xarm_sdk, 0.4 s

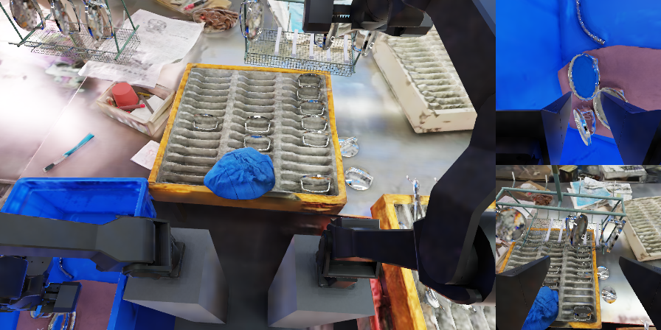R 355 -157 478, 75 -1 -66, 0 -100 1, 86. L -71 493 31, -2 36 -93, 7 -93 -36, 36. Camera -118 -1 737, 54 3 -84, 6 -100 1
right.set_servo_cartesian([354.9, -157.0, 477.6, 179.5, -48.4, 0.1])
right.set_gripper_position(850)
left.set_servo_cartesian([-71.3, 492.9, 30.8, -159.0, -0.4, 4.1])
left.set_gripper_position(351)

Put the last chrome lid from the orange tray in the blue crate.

right.set_servo_cartesian([354.9, -157.0, 477.7, 179.6, -48.4, 0.0])
left.set_servo_cartesian([-37.9, 497.3, 44.7, -159.3, -0.4, -1.2])
left.set_gripper_position(355)
